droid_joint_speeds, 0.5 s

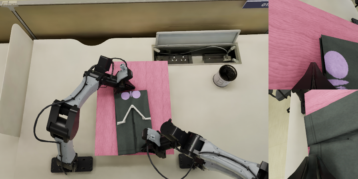R joints 58 52 29 -21 -35 1, 56 -39 145, -17 81 -56, 91 -9 -41, 12. L joints -23 117 83 -32 58 38, 351 8 124, -13 -87 -48, -93 -5 36, 0. Camera 9 8 1126, 31 -1 -95, -3 -100 0

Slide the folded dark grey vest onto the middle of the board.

[-0.66, 0.76, 0.97, -0.95, -0.80, -0.31, 1.00, 0.00, 0.00, 0.00, 0.00, 0.00, 0.00, 1.00]
